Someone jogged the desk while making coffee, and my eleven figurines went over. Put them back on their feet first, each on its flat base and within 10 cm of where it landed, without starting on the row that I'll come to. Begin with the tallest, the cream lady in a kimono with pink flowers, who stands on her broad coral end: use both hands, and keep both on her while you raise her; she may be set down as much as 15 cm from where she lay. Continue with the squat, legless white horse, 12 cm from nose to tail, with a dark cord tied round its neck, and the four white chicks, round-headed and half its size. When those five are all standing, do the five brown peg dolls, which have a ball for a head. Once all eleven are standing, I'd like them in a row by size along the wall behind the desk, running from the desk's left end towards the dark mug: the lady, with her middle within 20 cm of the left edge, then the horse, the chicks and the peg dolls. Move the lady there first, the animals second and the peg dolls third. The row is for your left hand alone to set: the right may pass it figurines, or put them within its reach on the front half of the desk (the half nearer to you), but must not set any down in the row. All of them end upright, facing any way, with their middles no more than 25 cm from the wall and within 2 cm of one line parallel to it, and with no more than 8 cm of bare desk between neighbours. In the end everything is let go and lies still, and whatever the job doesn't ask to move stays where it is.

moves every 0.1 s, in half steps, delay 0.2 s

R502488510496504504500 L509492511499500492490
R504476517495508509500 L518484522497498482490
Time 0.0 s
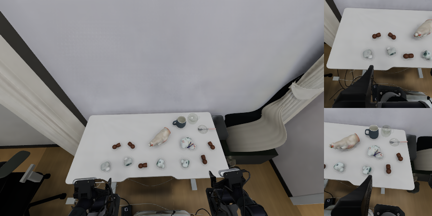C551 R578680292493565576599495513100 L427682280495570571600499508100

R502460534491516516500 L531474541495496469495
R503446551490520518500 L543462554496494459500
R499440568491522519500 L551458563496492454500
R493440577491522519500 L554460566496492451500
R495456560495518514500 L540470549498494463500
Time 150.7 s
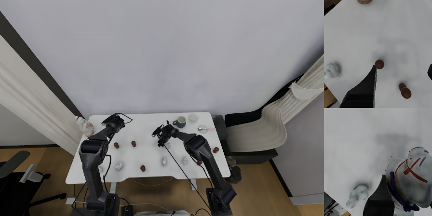C551 R502745358490599508564501577054 L416721367465592518560507580089

R438522477501528501490
R435524477503530503490
R436532478503528503490
R442536478502526504490
R462542485501518501490
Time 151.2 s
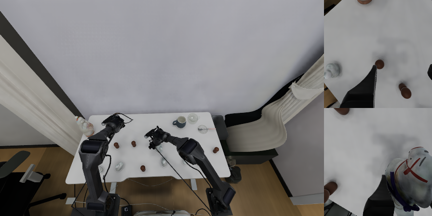C551 R490748353490599511577500564054 L416721367465592518560507580089

R480546493501512501490
R493542499
R496536504
R498522506
R498514506
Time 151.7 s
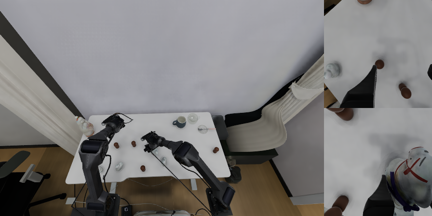C551 R486754350491599512582500557054 L416721367465592518560507580089

R498510506501500501527
R498510506501500501527
R498510506501500501523
R501512501
R504512498
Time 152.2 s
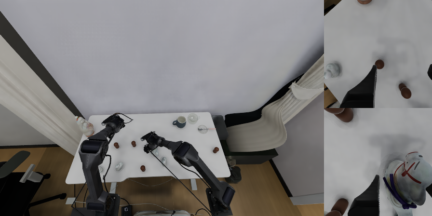C551 R484755351490599514582500557079 L416721367465592518560507580089

R503510497
R503506497
R504488496
R505468494
R508442491
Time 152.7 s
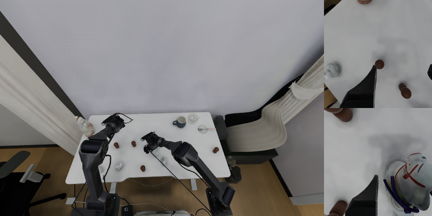C551 R485756351490599513582500557080 L416721367465592518560507580089

R509418490
R511414488
R512420487
R510450485
R509474487
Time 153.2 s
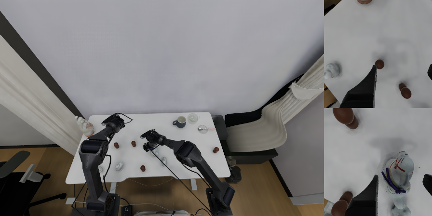C551 R485742351489598515582501557080 L416721367465592518560507580089

R508490488
R505496488
R505494488
R504494490
R502494491
R500494494
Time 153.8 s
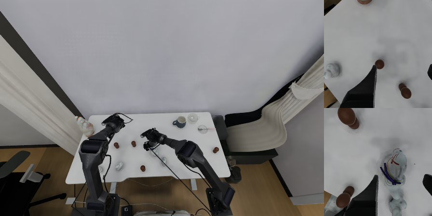C551 R486740350490598514582500557080 L416721367465592518560507580089

R500496497
hold
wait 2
R521496497499498499500 L514502496499502499494
R542492495497498495500 L525504493499504499494
R566488492495500493500 L538506488497506497500
